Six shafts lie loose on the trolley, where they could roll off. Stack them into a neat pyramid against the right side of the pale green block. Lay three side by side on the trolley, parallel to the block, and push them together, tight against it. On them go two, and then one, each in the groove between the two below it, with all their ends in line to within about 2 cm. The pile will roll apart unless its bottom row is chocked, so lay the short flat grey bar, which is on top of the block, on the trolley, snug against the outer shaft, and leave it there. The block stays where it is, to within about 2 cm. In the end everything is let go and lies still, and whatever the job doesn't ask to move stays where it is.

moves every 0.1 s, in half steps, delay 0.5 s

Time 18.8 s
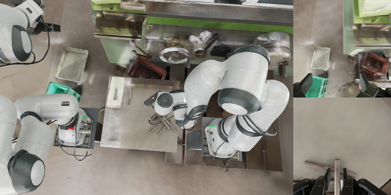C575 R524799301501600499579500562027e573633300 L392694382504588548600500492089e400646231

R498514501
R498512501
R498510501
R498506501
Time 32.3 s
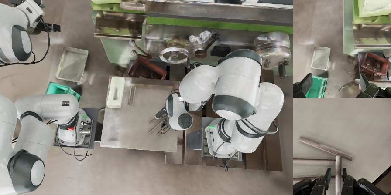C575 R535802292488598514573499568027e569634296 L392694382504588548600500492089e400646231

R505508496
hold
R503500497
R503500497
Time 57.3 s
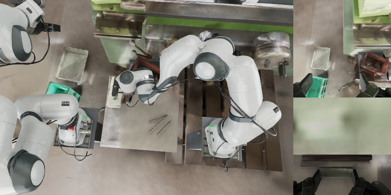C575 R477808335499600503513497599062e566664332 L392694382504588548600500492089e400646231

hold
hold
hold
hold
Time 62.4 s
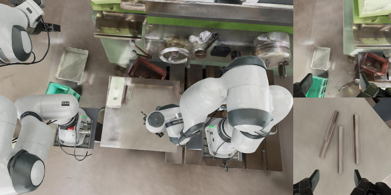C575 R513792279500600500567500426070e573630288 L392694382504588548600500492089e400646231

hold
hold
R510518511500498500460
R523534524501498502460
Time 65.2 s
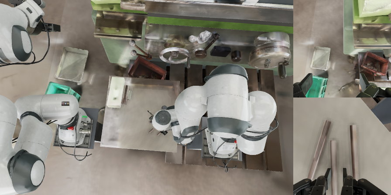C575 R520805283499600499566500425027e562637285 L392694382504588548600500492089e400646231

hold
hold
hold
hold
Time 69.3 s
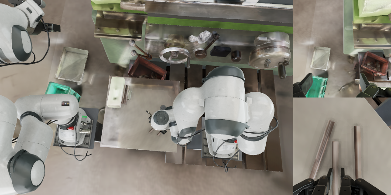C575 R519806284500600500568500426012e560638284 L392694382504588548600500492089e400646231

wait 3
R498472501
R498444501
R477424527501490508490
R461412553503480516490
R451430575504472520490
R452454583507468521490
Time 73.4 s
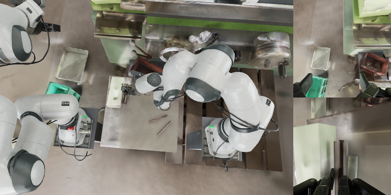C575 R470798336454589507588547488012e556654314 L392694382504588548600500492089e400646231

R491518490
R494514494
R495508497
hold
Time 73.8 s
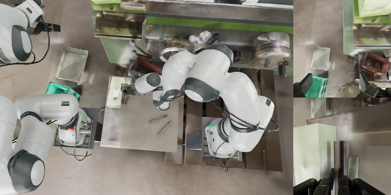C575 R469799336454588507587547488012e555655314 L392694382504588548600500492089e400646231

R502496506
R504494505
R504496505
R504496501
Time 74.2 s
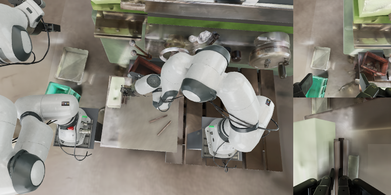C575 R468802334452588505587548489012e554658314 L392694382504588548600500492089e400646231

R504496499
R504496499
R504496499
R504496499
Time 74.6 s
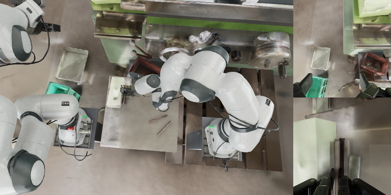C575 R468802335452587506587548489012e553658314 L392694382504588548600500492089e400646231

R504496499
R504496499
R504496499
R504498499
R506498498
R506500498
R506500498
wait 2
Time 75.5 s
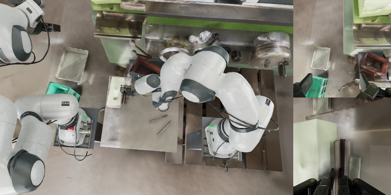C575 R468801335452587506587549489012e554658314 L392694382504588548600500492089e400646231

hold
hold
hold
R500500500500500500514
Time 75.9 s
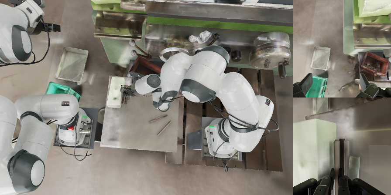C575 R468801335452588506587548489012e554658314 L392694382504588548600500492089e400646231

hold
hold
R500502500500500500493
R496500499500500500489
R496502499500500500492
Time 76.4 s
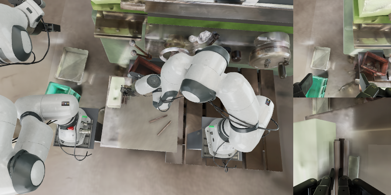C575 R468801335452588506587548489012e554658314 L392694382504588548600500492089e400646231

R497504499
R497504499
R497504499
R497504499
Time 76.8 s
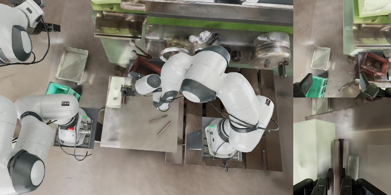C575 R469801335452588506587548489014e554657314 L392694382504588548600500492089e400646231

R497504499
R498504501
R498504501
R508494499
R519484500
R535466497
R551448494
R573426486497504497500
R591410476492508496500
R609426447483530487500
R622448415473550475500
R623470388466566467500
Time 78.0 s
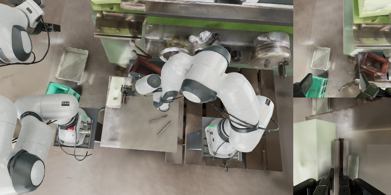C575 R470799335452588506587548489014e556655313 L392694382504588548600500492089e400646231

R620482372465574463500
R618488372468580462500
R619490376474582460500
R616492379479584461500
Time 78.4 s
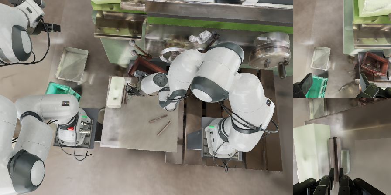C575 R481791331457590506587543476014e563645310 L392694382504588548600500492089e400646231

R612490381483586461500
R599488398489576466500
R584488417492564471500
R558486453496542482500
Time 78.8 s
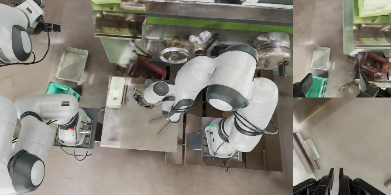C575 R496792313477597502576520438014e569636300 L392694382504588548600500492089e400646231

R536488482499524490500e522484470
R522490501501512496500e516488480
R513490506499506498500
R509490503
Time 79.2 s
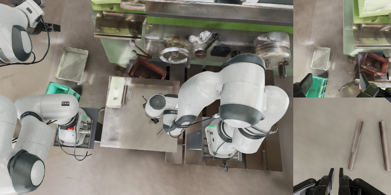C575 R510792295496600500548502412014e572631290 L392694382504588548600500492089e400646231

R509490501
R509490501
R506492500
R504494499
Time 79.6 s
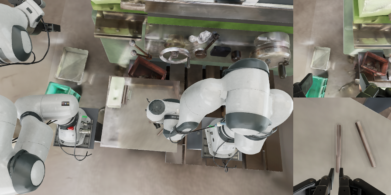C575 R514792293500600500538500408014e573629286 L392694382504588548600500492089e400646231

hold
hold
hold
R497504499
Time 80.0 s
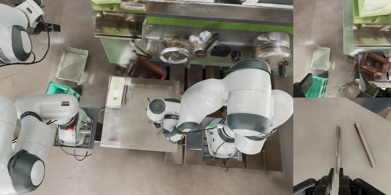C575 R515791293500600499537499407014e574629285 L392694382504588548600500492089e400646231

R497504499
R497504499
R497504499
R497504499
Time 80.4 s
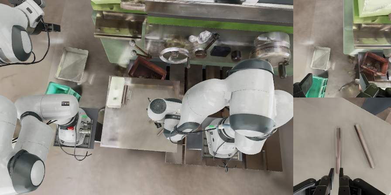C575 R515790293500600499538499408014e575628285 L392694382504588548600500492089e400646231

R498504501
R498504501
R498504501
R498504501
R498504501
R498502501
R496502501
R496500501
R496500501
R511518509501500502513
R528534516501500502513
R528532516501500502510
R533542518
R531542517
R529542518
R524530515e473518501
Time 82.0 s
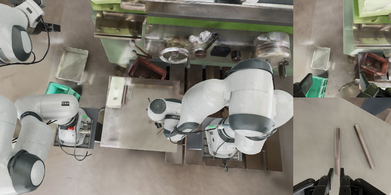C575 R516792293501600499538499408027e574629286 L392694382504588548600500492089e400646231

R516528511e474518498
R508524506
R503522503
R501516502
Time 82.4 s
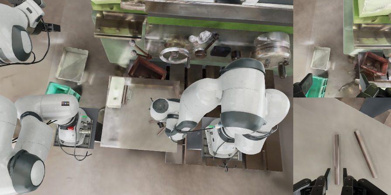C575 R520798295501600499537498407028e570632287 L392694382504588548600500492089e400646231

R499516504
R498516507
R496514508
R496512508
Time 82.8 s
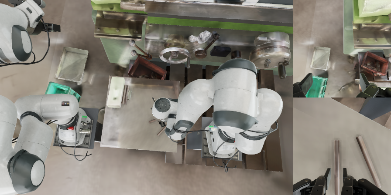C575 R522802296501600498538498407028e566634288 L392694382504588548600500492089e400646231

R496512508
R496510506
R496510506
R496506506
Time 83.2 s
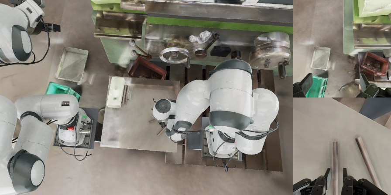C575 R522804296501600498538498407028e564636288 L392694382504588548600500492089e400646231

R496504506
R496502508
R496500508
R496500508
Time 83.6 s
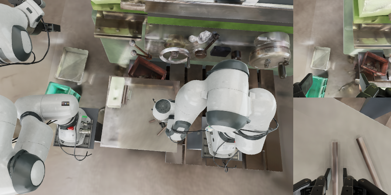C575 R523806296501600498538498407028e562637289 L392694382504588548600500492089e400646231

R497500505
hold
hold
hold
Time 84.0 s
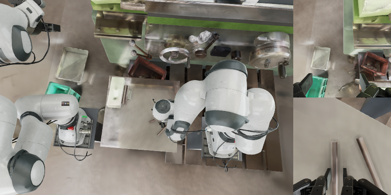C575 R522806296501600498538498407028e562638289 L392694382504588548600500492089e400646231

hold
hold
R502498499500500500473
R502498499500500500473
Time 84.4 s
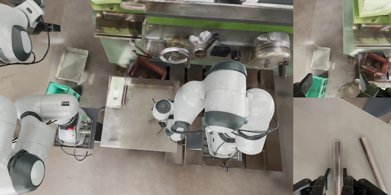C575 R522806296500600499538500408028e561638288 L392694382504588548600500492089e400646231

R502498499500500500476
R502498499500500500487
R502498499500500500489
R502498499500500500489
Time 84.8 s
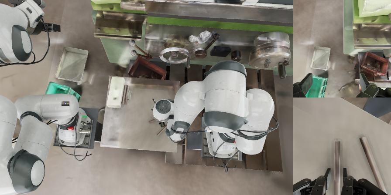C575 R522806296500600500538500408024e561638288 L392694382504588548600500492089e400646231

R502498499500500500489
hold
hold
hold
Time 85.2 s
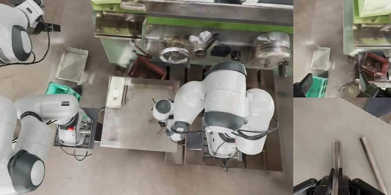C575 R522806296500600500538500408011e562637288 L392694382504588548600500492089e400646231

hold
R502472499
R502444499
R479422520502484506490
R458406537504468511490
R428418568506446519490
R410438591508432525490
R396460606513422527490
R382478613516418530490
R372488610521416531490
R363498602523416530490
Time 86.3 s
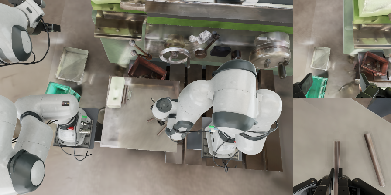C575 R516797300493600501549504413011e568633289 L392694382504588548600500492089e400646231

R359506597525418530490
R359510595527422529490
R371528576520440523490
R384546557516456518490
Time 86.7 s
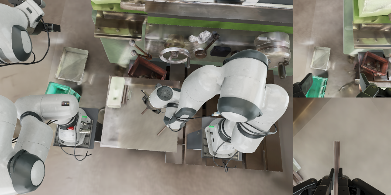C575 R503790316478597504578520440011e571633297 L392694382504588548600500492089e400646231

R401560533508474512490
R415568516503484508490
R436562511501492504490
R451552510
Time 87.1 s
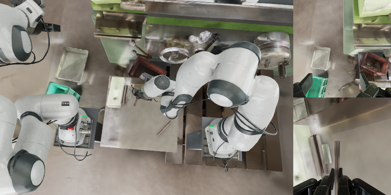C575 R486788330463593506590537477011e568640308 L392694382504588548600500492089e400646231

R464536512
R472526511
R477518512
R478516511
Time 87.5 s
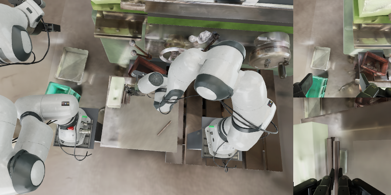C575 R476796333460591505590541487011e562648313 L392694382504588548600500492089e400646231

R480512511
R482510508
R484510508
R485508507
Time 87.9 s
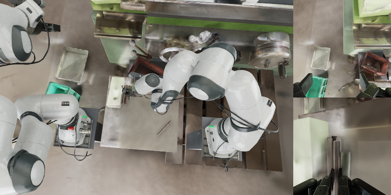C575 R473800333459591505591541488011e558653314 L392694382504588548600500492089e400646231

R485508507
R487508506
R487508506
R491506505
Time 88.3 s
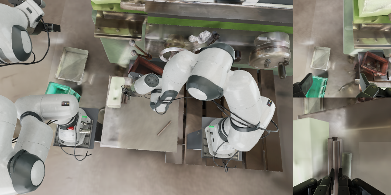C575 R472800334459591505590541488011e557654315 L392694382504588548600500492089e400646231

R494504502
hold
hold
R502496499
R502496499
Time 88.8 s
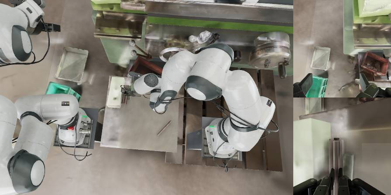C575 R471801334459591505590542489011e557655315 L392694382504588548600500492089e400646231

R504496499
R504496499
R504496499
R504498499
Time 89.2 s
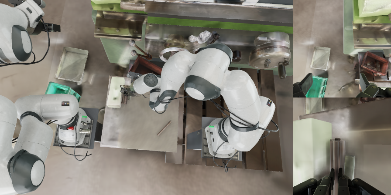C575 R470802335458591505590542489011e556656315 L392694382504588548600500492089e400646231

R504498499
R504498499
R504498499
R504498499
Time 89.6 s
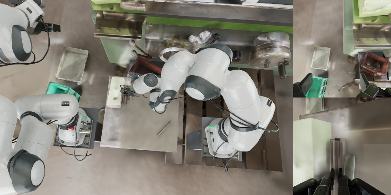C575 R470802334458591505590542489011e556656315 L392694382504588548600500492089e400646231

R504498499
R504498499
R504498499
R504498499
R502496499500500500514
R502496499
hold
R502500499500500500493
R502502499500500500489
R502504499499500498492
R500504500
hold
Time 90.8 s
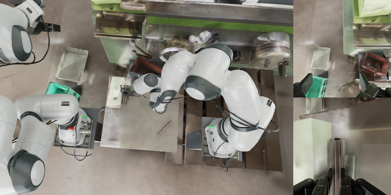C575 R470801334458591505590542489025e556655315 L392694382504588548600500492089e400646231

hold
hold
hold
hold
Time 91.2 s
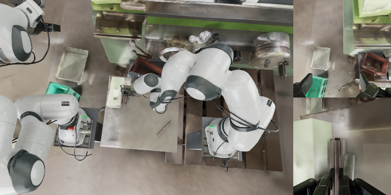C575 R471801334458591505590542489014e557655315 L392694382504588548600500492089e400646231

hold
R510492499
R520482498
R537460496
R554442492
R577422479497504499500
R594412465495506497500
R596430441493512492500
R592452423491518486500
R585472413490522482500
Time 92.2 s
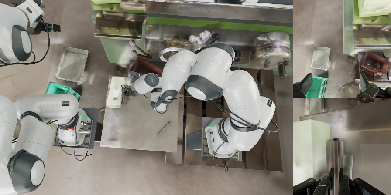C575 R473799335459591505590542489014e559652315 L392694382504588548600500492089e400646231

R560482425491520486500
R554488429492522488500
R558490432493524485500
R563494429492526484500
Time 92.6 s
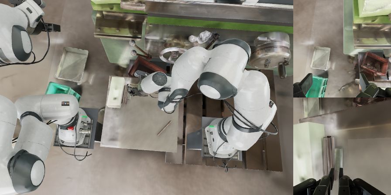C575 R485790330461592504591539484014e566643311 L392694382504588548600500492089e400646231

R553490443494522487500
R552488441496522487500
R556488439496524487500
R561490431495528485500
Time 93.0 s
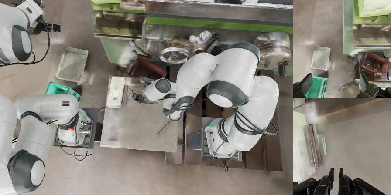C575 R493790318468595502591531473014e569637304 L392694382504588548600500492089e400646231

R550488441496522489500
R552488441496524489500
R554488440498524488500
R560490434497528486500
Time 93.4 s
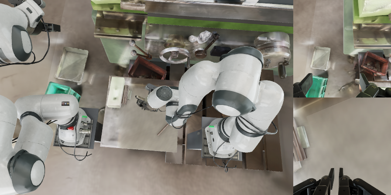C575 R501791308476597501590523463014e571633297 L392694382504588548600500492089e400646231

R549488444498522488500
R548488440498522488500
R547488444498524488500
R546488447498524488500
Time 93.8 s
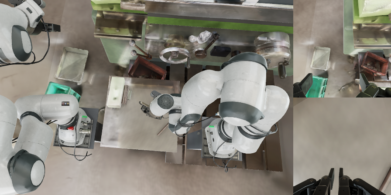C575 R509791298483599501587515452014e572631290 L392694382504588548600500492089e400646231

R541488451499522490500
R530488463498516494500
R524488471499514496500
R522490476499512496500
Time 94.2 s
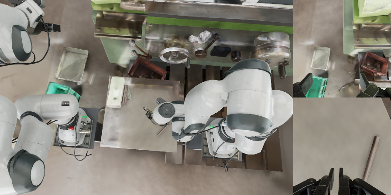C575 R516792288491600501582508443014e574629284 L392694382504588548600500492089e400646231

R517490475499512496500
R513490475499510496500
R511490475499508498500
R509490476499508498500
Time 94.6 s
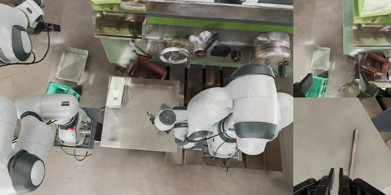C575 R522792282496600500577503437014e576627281 L392694382504588548600500492089e400646231

R511490475499508498500
R510490478499508498500
R505488484
R500488487
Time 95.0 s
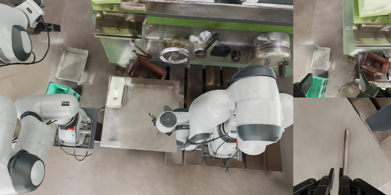C575 R524792279499600500575501434014e577627279 L392694382504588548600500492089e400646231

R499488490
R497488492
R497490492
R497490492
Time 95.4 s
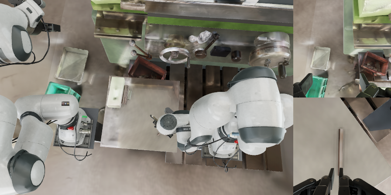C575 R526792277501600500573500432014e578626278 L392694382504588548600500492089e400646231

R497490492
R498492494
R499496498
hold
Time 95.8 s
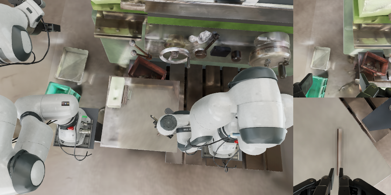C575 R526792277501600500572499431014e578626278 L392694382504588548600500492089e400646231

hold
hold
hold
hold
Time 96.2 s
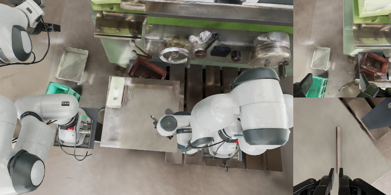C575 R526790275500600500571500430014e579626277 L392694382504588548600500492089e400646231

hold
hold
hold
hold
